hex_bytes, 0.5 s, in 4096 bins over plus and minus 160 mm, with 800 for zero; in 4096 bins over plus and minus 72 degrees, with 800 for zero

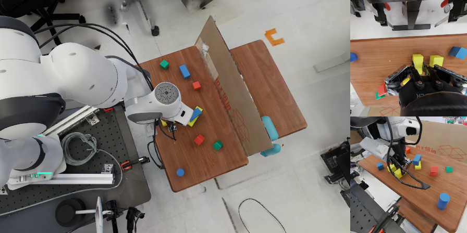R -23 1005 246, -1 100 0, -31 0 95, 28. Camera 1029, 0 97 25, 100 0 0

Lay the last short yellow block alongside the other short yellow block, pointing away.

8018017F08017FC802807
